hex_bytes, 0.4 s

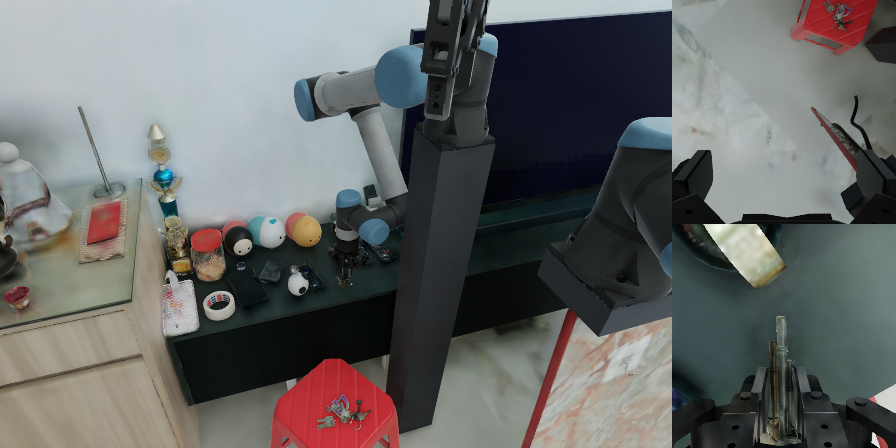R 36 1013 1128, 0 100 0, 96 1 -27, 14. L 109 155 424, 0 100 -1, 42 1 91, 85. Camera 1212, 0 59 81, 100 0 0

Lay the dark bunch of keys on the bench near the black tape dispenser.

802804804800800800FFF800800800800800800000
